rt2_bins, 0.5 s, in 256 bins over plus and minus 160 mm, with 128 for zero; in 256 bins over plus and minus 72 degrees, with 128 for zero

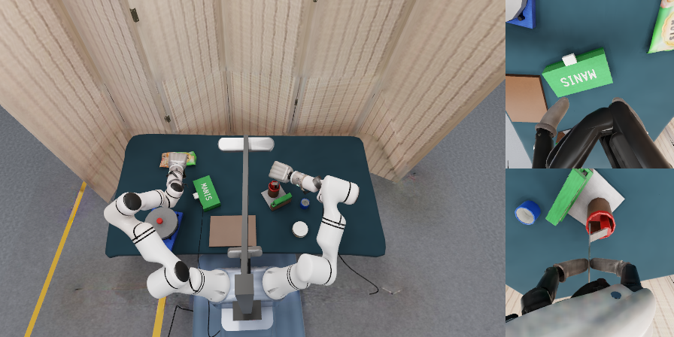R 472 -175 192, 27 -16 -95, 45 89 -2, 1, tips 15 98 108, 5 107 145, -8 78 94, -25 81 77, -43 76 77. L 518 277 221, 0 -30 -95, 100 3 0, 53, tips 23 88 127, 44 133 144, 34 76 79, 51 74 70, 61 80 51. Camera -149 -3 1396, 49 -3 -87, -5 -100 1

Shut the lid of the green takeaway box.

0 128 128 116 128 128 128 255 128 128 128 128 128 128 128 128 128 128 128 128 128 128 128 128 128 128 128 128 128 103 128 128 128 128 128 128 128 128 128 128 128 128 128 128 128
